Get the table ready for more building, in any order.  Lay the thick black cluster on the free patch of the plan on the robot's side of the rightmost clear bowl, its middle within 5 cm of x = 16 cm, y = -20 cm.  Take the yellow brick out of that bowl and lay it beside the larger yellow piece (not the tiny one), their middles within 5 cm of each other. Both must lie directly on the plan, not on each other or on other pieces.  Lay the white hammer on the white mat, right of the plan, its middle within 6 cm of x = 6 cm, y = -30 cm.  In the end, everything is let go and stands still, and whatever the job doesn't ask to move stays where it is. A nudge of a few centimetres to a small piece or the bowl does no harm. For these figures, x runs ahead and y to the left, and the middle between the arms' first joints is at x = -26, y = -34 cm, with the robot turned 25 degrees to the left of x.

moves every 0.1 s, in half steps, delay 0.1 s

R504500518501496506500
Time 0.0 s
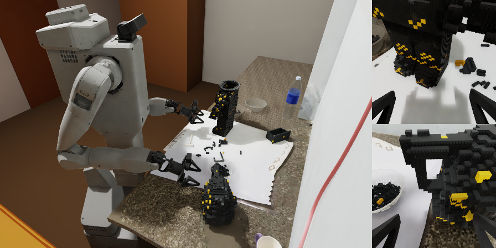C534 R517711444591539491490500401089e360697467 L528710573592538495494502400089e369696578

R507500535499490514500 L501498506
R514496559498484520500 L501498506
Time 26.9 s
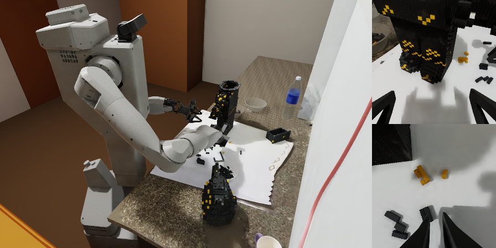C534 R555731532535577553582502443016e479659416 L525711577592539495494502400089e365694582

R444478477506480495507 L483500514
R433480492506480495507 L483500514
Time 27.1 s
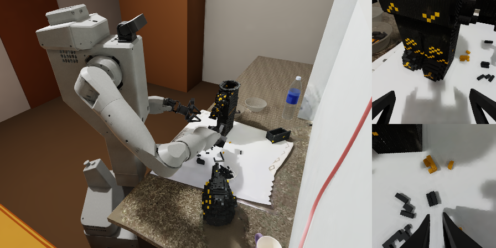C534 R549730529532576556586502449018e476659411 L523710578592539496494502400089e364693582

R434476504508480495500 L485500511
R439474516508480495506e472508477 L489500509
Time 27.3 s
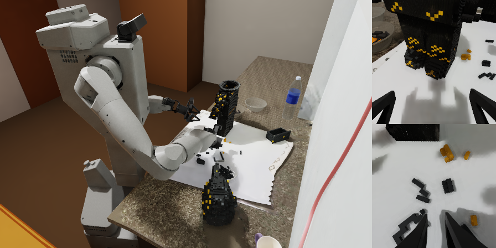C534 R540730530527575560590503456022e474658407 L522711580592539495494502400089e363692583

R442474520506482495506e472516485 L492500505
R436480524506484497500 L494498503
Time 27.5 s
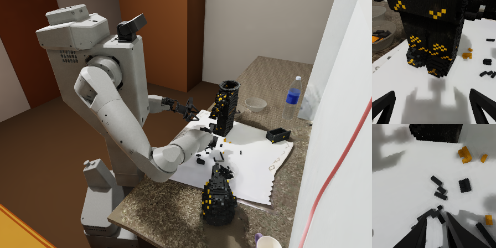C534 R536726532526573563592501461026e471659405 L521711580592539495494502400089e362691583

R426488525506480499507 L496498502
R434482524506480495507
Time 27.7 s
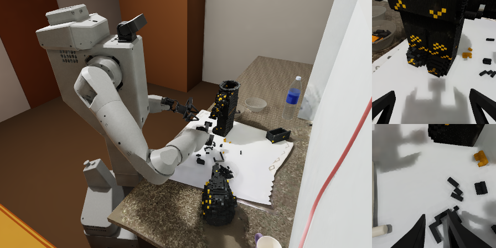C534 R527728534519573565595503468029e470660404 L520711581592539495494502400089e361691583

R442474524508482495500e477516492
R444478525508484495506e474522496
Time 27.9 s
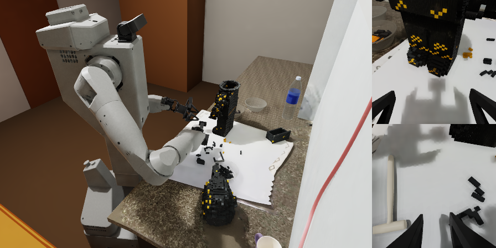C534 R520726536516572568597502476033e468661404 L521711581592539495494502400089e361691584

R448488523506486497506
R450498521504486500500
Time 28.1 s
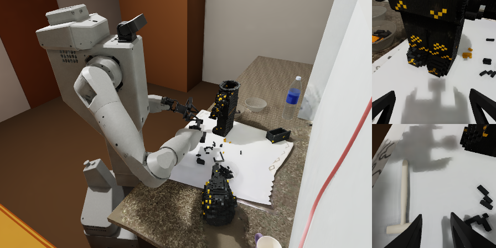C534 R514726538513571569598502480037e466662403 L520710581592539495494502400089e361691584

R468486519504490498500e488514501
R481482516506492495500e486516501
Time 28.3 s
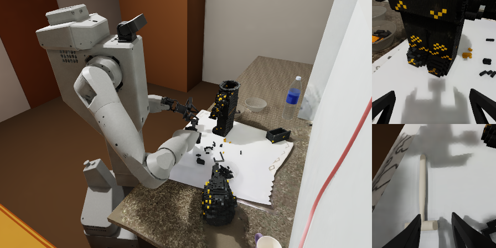C534 R510727539510571570599502484037e465664403 L520710581592539495494502400089e361691584

R487488515504496496500
R485500513
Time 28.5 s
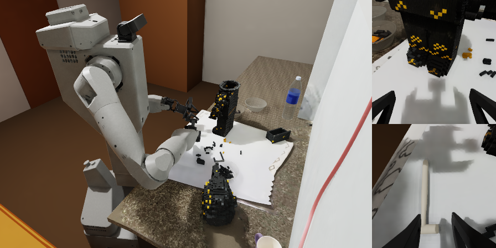C534 R509726541509570571599501486037e464665403 L520710581592539495494502400089e361691584

R491498515
R495494515
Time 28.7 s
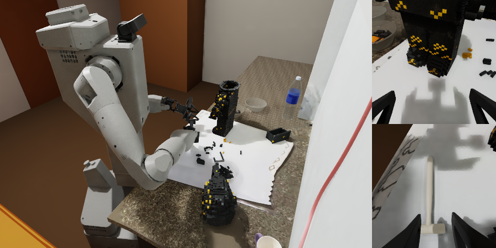C534 R507727541509570571599501486037e463665404 L520710581592539495494502400089e361691584

R495494515e489518507
R495496513e485520507
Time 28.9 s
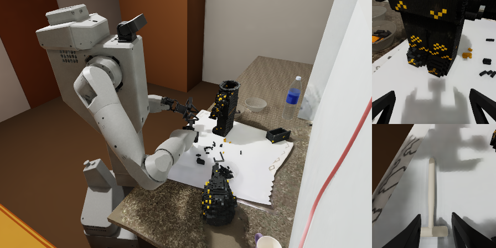C534 R507728542510571570599501486037e462667405 L520710581592539495494502400089e361691584

R491498513
R495494511
